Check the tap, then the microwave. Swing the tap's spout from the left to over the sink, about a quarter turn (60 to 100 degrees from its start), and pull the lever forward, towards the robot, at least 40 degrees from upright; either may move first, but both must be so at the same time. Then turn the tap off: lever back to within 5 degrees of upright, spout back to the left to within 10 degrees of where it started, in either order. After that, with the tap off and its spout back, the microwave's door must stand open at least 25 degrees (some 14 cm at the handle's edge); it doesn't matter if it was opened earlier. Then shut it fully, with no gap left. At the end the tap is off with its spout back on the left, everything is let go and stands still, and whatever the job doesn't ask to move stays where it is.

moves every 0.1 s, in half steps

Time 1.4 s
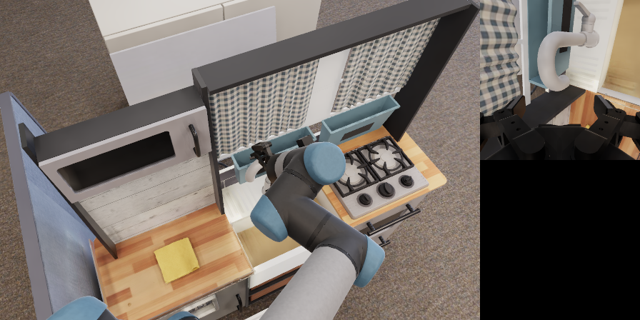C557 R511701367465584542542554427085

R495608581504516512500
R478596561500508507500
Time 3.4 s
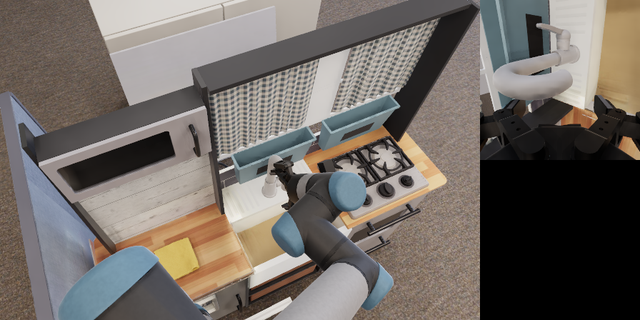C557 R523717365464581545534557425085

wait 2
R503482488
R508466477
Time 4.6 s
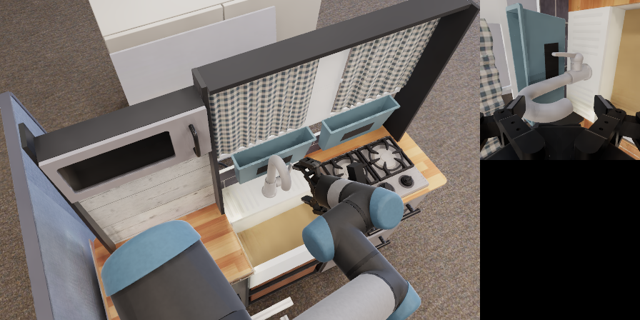C557 R536713368457568559529572437085

R536602620514500505460
R505608618507500502460
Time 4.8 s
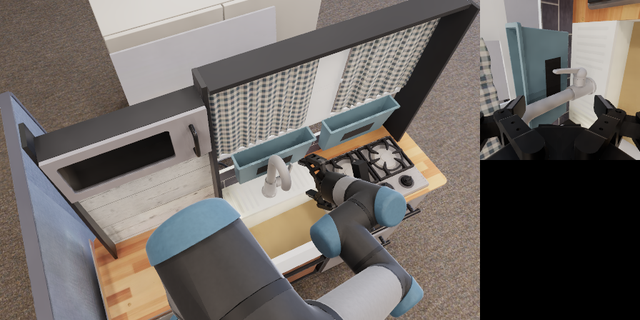C557 R541720377456564563527576441085

R479600603503500500460
R464590589
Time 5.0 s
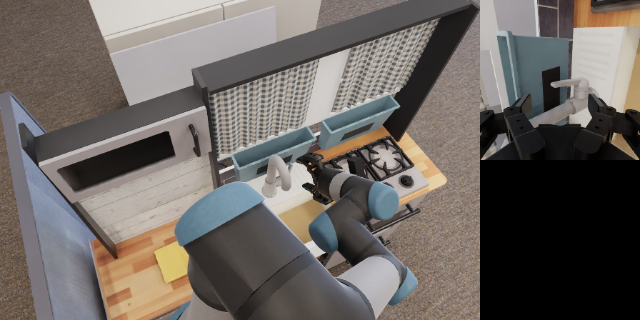C557 R541724382456564563527577442071

R461574571501500502471
R463560557498500501487
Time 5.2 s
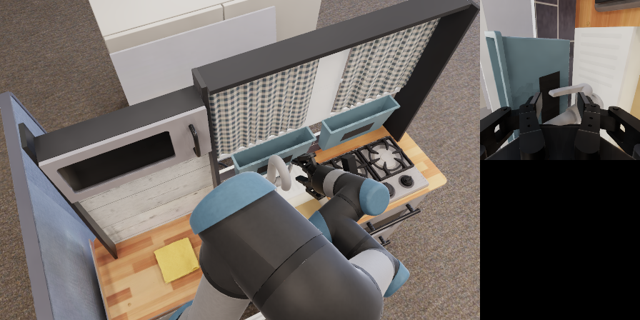C557 R538730388456563564527577442045

R475544536
R483534520
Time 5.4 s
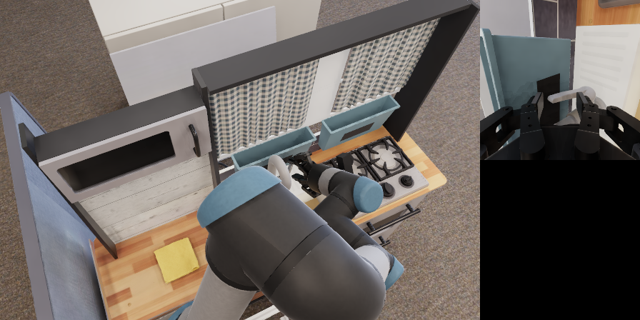C557 R536733391456563563527577442042

R496522495
R506514478
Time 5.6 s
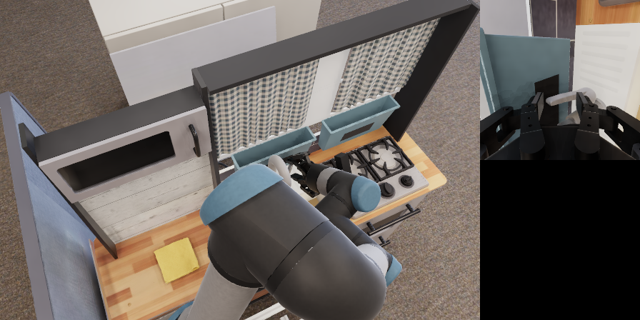C557 R536734391456564563527577442042

R514514462
R520516450
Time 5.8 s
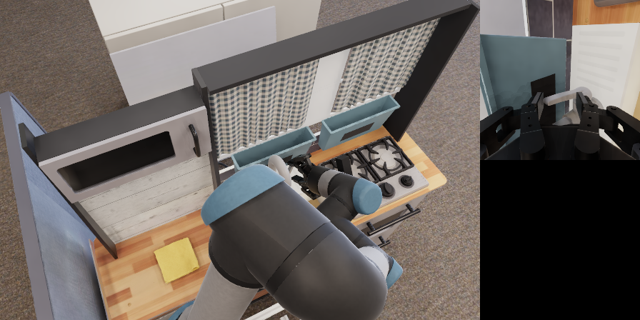C557 R537735389456564563527577442042

R521528445
R523540441
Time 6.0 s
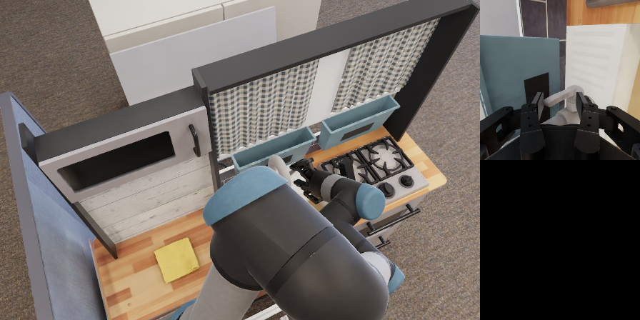C557 R539736386456564563527576442042

R521548445
R519552449
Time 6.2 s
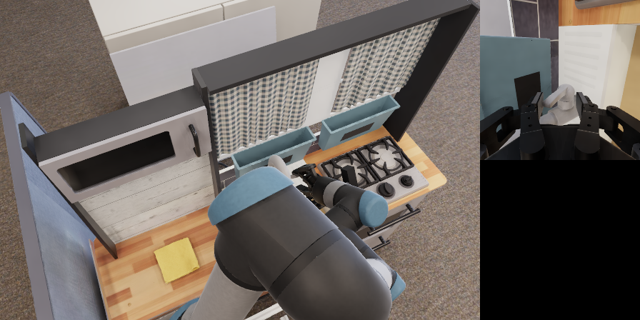C557 R540737384456564563527576442042

R511544462
R505532474
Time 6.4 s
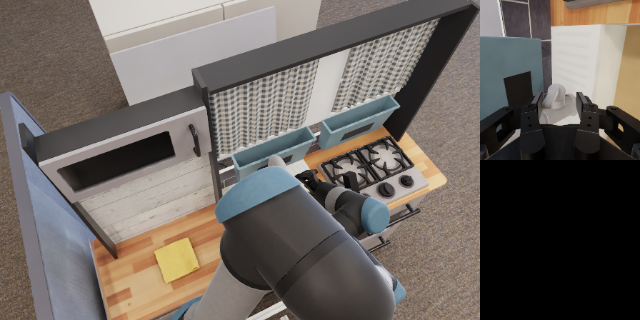C557 R541741380456564563527576442042

R501520484
R498514491
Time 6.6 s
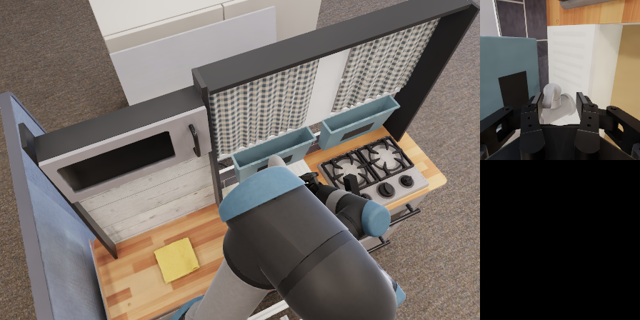C557 R542742380456564563527576442042

R496510495
R496508495
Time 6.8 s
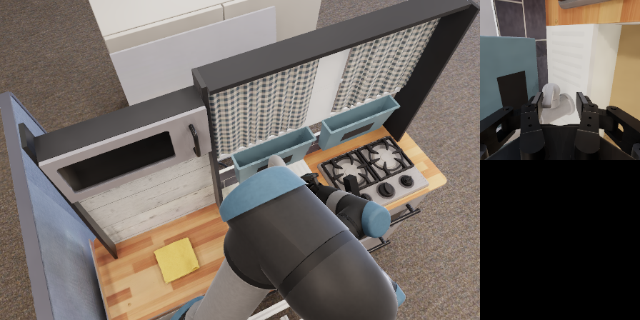C557 R542742379456564563527576442042

R496506498
R497504500
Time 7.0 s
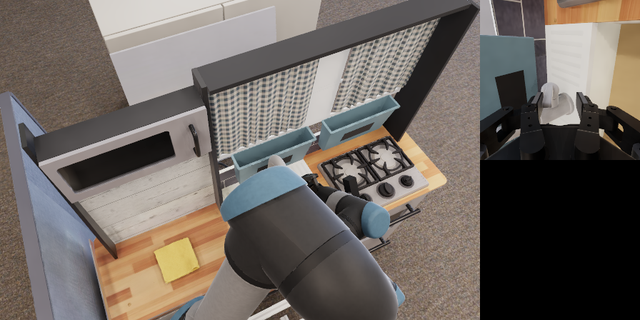C557 R541743379456564563527576441042

hold
hold
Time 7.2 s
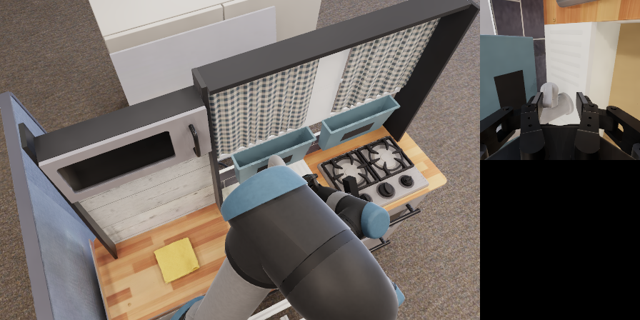C557 R541743379456564563527576441042

hold
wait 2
R497484510500500500486
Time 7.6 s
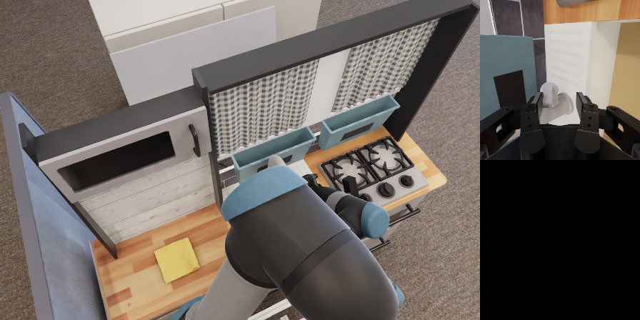C557 R541743379456564563527576441042

R495468516502500499486
R490452527502500499486
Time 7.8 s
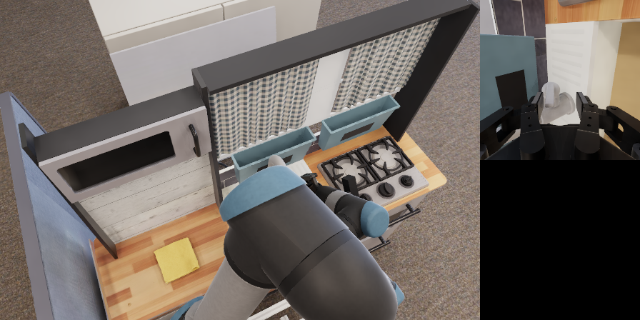C557 R541743379456564563527576441042

R487440537
R482438546
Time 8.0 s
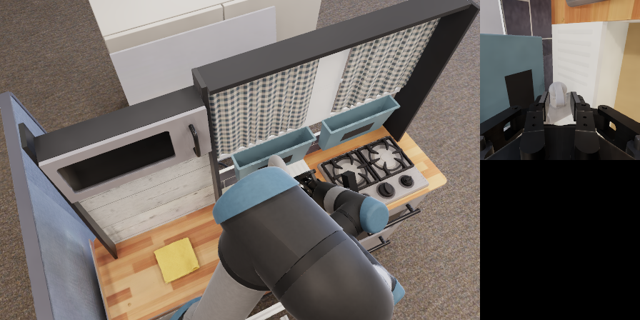C557 R540739382456564563527576441028

R478438554
R477448557
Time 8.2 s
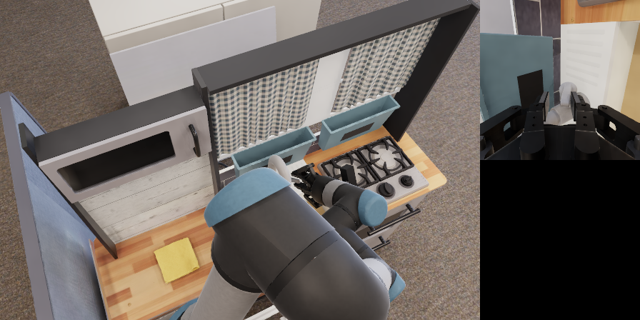C557 R539736384456564563527577442028

R477456557
R480468550
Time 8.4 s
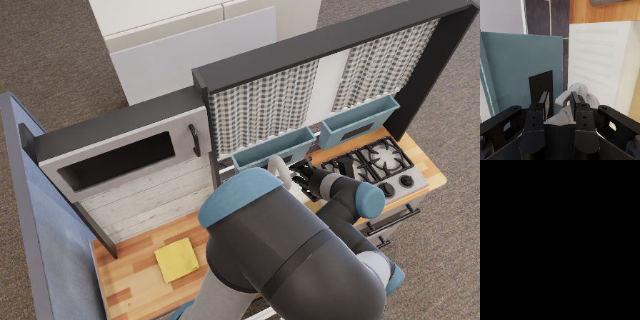C557 R537733388456564563527577442028

R483476545
R488484531
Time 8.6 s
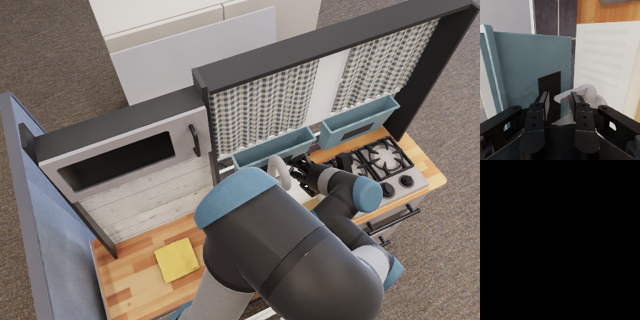C557 R536731391456564563527577442028

R494490519
R508482494
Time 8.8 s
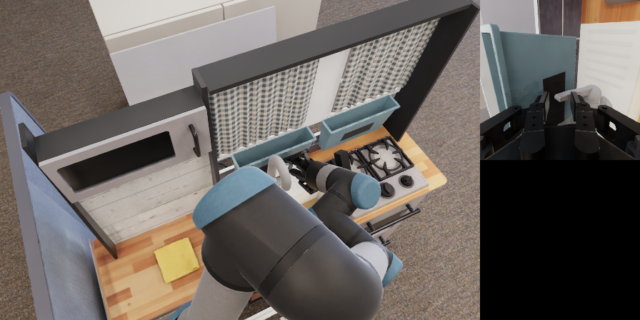C557 R535731392456564563527577442028

R520472470
R534448432
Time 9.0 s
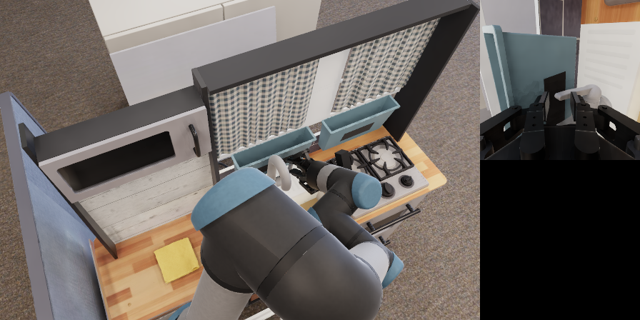C557 R536730391456564563527577442028

R544426398
R540418386
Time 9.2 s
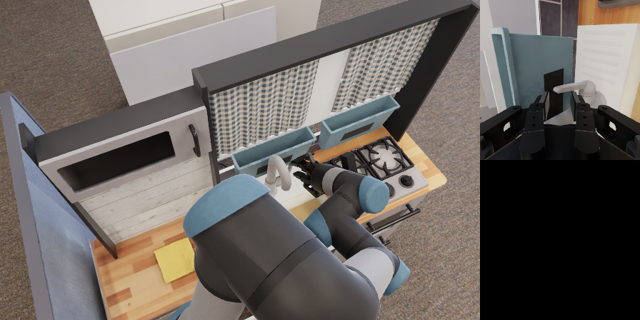C557 R538726385456564563527577442028

R533418383
R501436400
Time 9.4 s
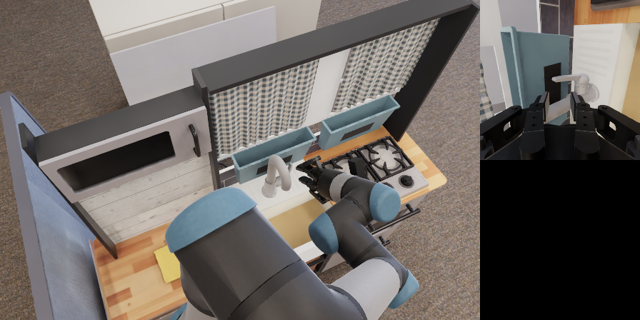C557 R540722380456564563527576441028

R470454415
R447472435
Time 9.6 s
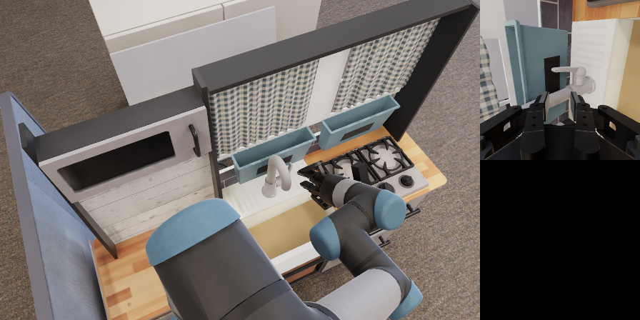C557 R540718373456564563527577442028

R432484446
R421492454
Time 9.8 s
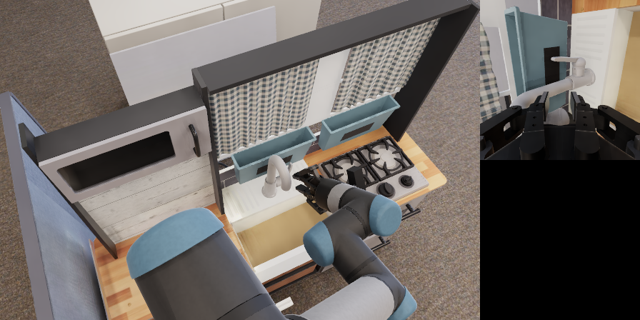C557 R537717370456564563527577442028

R413496460
R402496468
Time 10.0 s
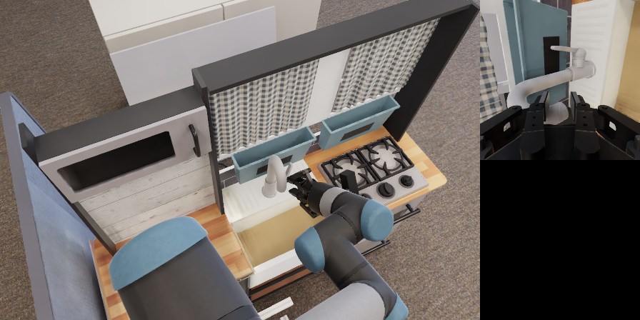C557 R531717367456564563527577442028

R394498474
R392498488
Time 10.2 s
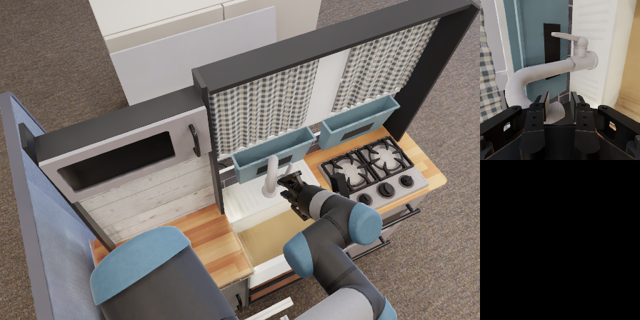C557 R525717366456564563527577442028

R390498499
R409498508
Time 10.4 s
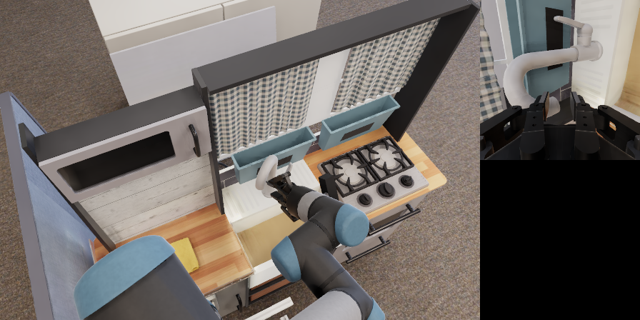C557 R518717366456564563527577442028

R427498512
R450498510
